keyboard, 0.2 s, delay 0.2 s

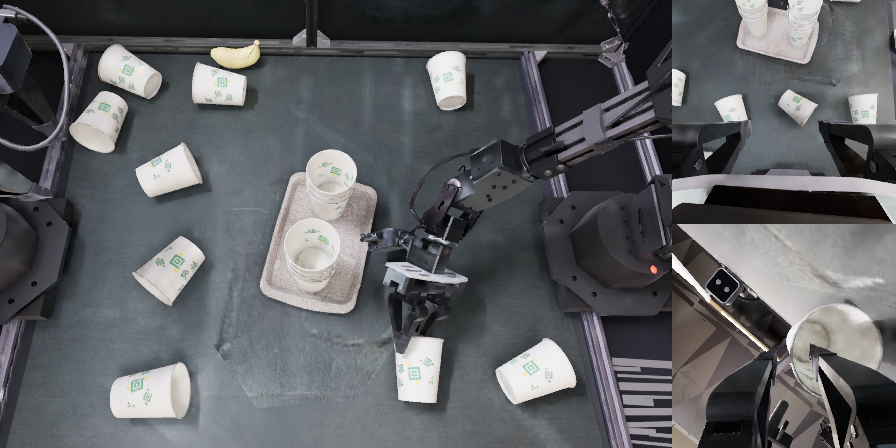R 127 653 105, -31 52 -80, 71 68 17, 25. L -277 432 252, 48 88 1, 4 -1 -100, 63. Camera 711, 4 92 40, 100 -5 0

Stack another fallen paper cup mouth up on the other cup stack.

R> d1 x25
